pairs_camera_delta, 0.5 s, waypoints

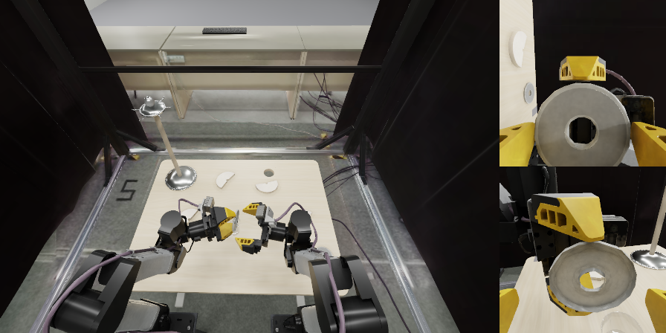R -22 185 686, -98 -15 15, 21 -74 64, 94. L -56 174 694, 96 -21 19, 0 -66 -75, 70. Camera 830, -1 -64 -76

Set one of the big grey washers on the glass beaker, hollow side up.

R: position x=-16 y=-8 z=+6 rotation rx=-0.5 ry=+1.4 rz=+2.0 | L: position x=+0 y=+0 z=+0 grip=-41
